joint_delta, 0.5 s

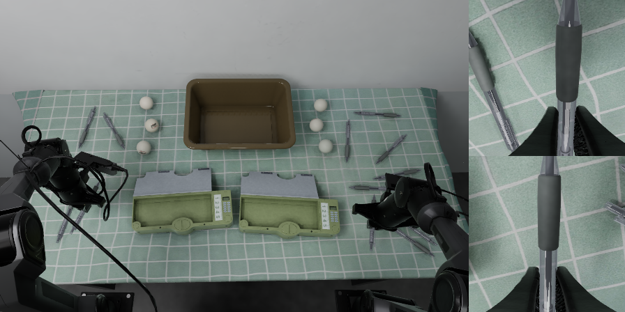R joints -13 82 -34 1 47 2, 194 -342 69, -3 1 -100, -25 -97 0, 10. L joints 15 103 -55 3 58 30, 249 369 66, -15 6 -99, -33 -94 0, 10. Camera 4 12 871, 42 -2 -91, -2 -100 1

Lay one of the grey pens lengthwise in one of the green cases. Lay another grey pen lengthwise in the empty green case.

R498485487498525505492 L501485485494530510492
